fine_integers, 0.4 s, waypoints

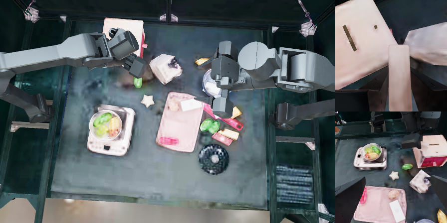R 42 -110 326, 8 78 -62, 99 -11 -1, 86. L 186 118 160, 42 -25 -87, -50 -87 0, 22. Camera -157 -26 925, 19 0 -98, 3 -100 0
4214,-10979,32646,-17918,-15927,-8578,8576,18598,11765,16017,28172,-7544,7314,2174

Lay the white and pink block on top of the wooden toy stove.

4190,-10976,32647,-17911,-15931,-8574,8600,23732,12425,15302,28946,-5616,7492,1584
